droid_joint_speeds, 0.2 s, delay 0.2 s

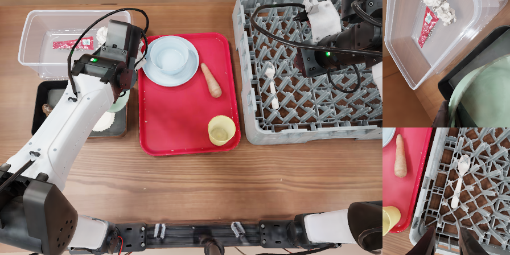R joints 4 94 106 -78 -6 -12, 364 -215 284, 39 11 -91, 28 -96 0, 20. L joints -17 97 77 -44 -37 45, 407 248 184, 50 47 -73, -58 -45 -68, 6. Camera 63 31 783, 30 -1 -95, -2 -100 0

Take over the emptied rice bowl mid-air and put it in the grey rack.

[0.00, 0.00, 0.00, 0.00, 0.00, 0.00, 0.80, -0.17, 0.17, 0.43, -0.44, 0.46, -0.54, 1.00]
